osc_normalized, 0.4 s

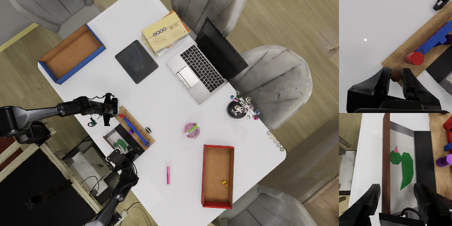R 279 -82 30, -1 48 -87, 100 6 2, 57. L 389 110 34, 32 -27 -91, -67 -75 -1, 18. Camera 533 -142 1063, 6 7 -100, 77 -64 0

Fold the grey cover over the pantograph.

[0.171, 0.017, 0.188, -0.103, -0.130, -0.007, -0.26, 0.000, 0.000, 0.000, 0.000, 0.000, 0.000, 0.92]
